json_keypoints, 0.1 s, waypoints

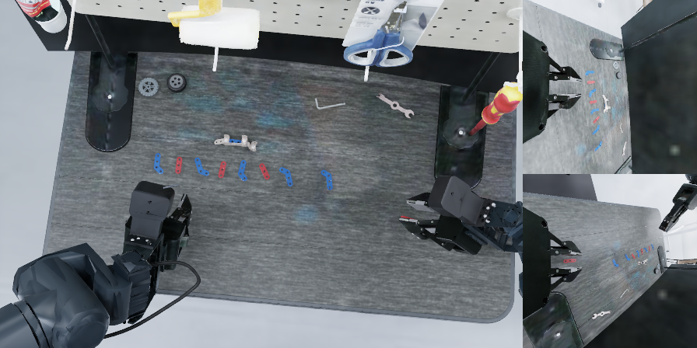R 510 -203 48, 21 61 -77, 95 -31 1, 25. L 487 173 85, 69 -11 -71, -16 -99 0, 26. Camera 258 17 1245, 24 2 -97, 9 -100 0
{"right": {"points": [485.3, -275.7, 139.9, 488.8, -195.8, 47.6, 531.9, -210.1, 48.1]}, "left": {"points": [403.8, 186.3, 170.2, 483.4, 150.2, 84.9, 490.6, 195.4, 84.7]}}

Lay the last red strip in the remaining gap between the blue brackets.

{"right": {"points": [483.4, -276.3, 119.6, 486.6, -195.8, 27.7, 530.1, -210.4, 27.9]}, "left": {"points": [403.8, 186.3, 170.1, 483.3, 149.9, 84.8, 490.6, 195.7, 84.6]}}
